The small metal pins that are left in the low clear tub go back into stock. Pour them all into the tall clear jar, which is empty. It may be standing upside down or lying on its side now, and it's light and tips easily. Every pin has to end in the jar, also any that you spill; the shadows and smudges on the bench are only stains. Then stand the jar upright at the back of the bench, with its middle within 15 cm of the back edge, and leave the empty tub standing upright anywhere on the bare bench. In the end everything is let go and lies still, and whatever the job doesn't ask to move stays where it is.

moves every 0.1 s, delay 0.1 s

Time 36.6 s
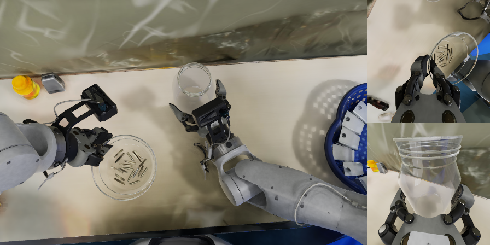C575 R504682318451500587587499549120e599645233 L459670283540589523568488428002e375622216

R509495486 L504469521513500502499
R513495480 L503469522513500502499
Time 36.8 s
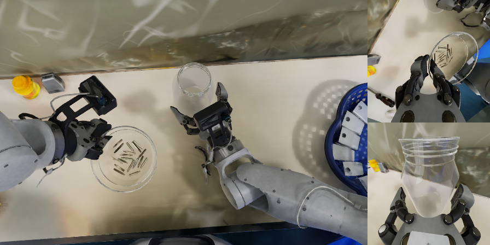C575 R504681316451500587587499549120e600645232 L460666286539587529568494427002e375622217

R516493476 L503468522513501502499
R517492473 L503468522513500502499e501491509
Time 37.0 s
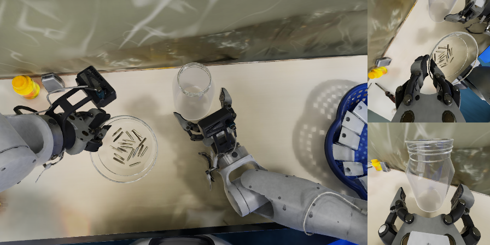C575 R507681311451500587587499549120e603644230 L460659290538585537568501427002e375621219

R517491473 L504468522513500502499e501490509
R515493477 L503469521514500502499
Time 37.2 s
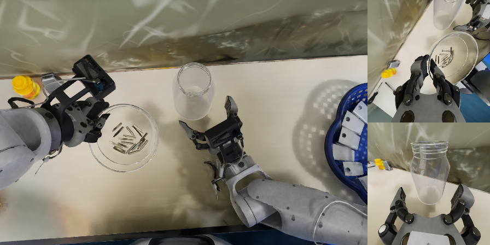C575 R511679304451500587587499549120e608643226 L461651296536581546568511427002e376619221

R513493480e515497482 L504469521514500502499
R510494486e511499485 L505470520513500502499
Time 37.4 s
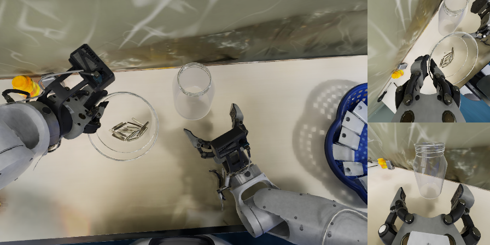C575 R513678300451500587587499549120e610642223 L461645300535576554568519429002e376618223

R508496491 L506470521513500502499
R504496497 L511474520514500502499
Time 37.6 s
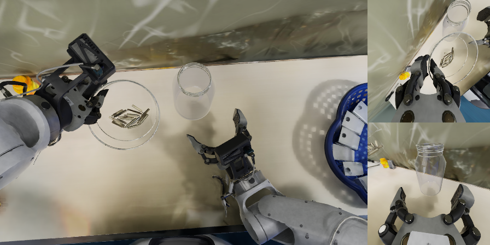C575 R514678298451500587587499549120e612642221 L463639304534571561567527431002e377618225

R501496500 L516478520514500502499
R501496501 L524483517513501502499
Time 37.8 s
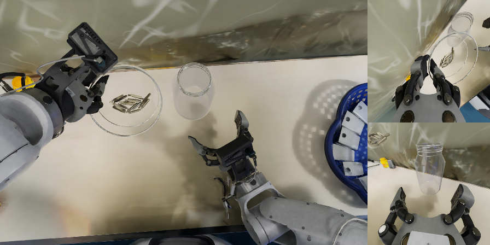C575 R515678298451500587587499549120e612642221 L465634309533565568567535435002e380619228

R501496501 L528486517513501502499
R501497501 L530489517513500502499
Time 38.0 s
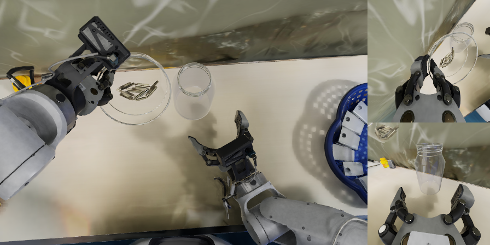C575 R515678298451500587587499549120e612642221 L470631312532558575566542438002e383620232

R500497501 L531490518514500502499
R500497501 L533491517514501503499e521502523
